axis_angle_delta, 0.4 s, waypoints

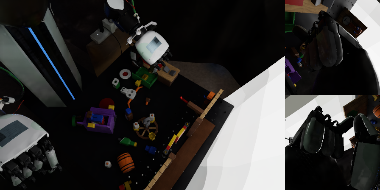R 427 -282 214, 44 30 -85, -89 -2 -46, 0, tips 39 84 66, 39 59 69, 24 75 5, 40 72 -8, 55 71 -20. L 377 144 73, -6 -29 -95, 100 2 -7, 24, tips 18 -97 80, 18 -46 82, 14 -73 18, 31 -74 7, 48 -74 -3. Camera 628 -214 665, -28 38 -88, 80 59 0

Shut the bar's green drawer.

right position: 0.0 0.0 0.1; rotation: 0.15 0.94 0.32 0.1; thumb: 0.0 0.0 0.0; index: 0.0 0.0 0.0
left position: 2.1 -5.3 0.1; rotation: 0.87 0.37 0.32 13.2; gripper: 0.4; thumb: 0.1 0.6 -0.2; index: 0.0 -0.5 -0.2; middle: 0.0 0.0 0.0
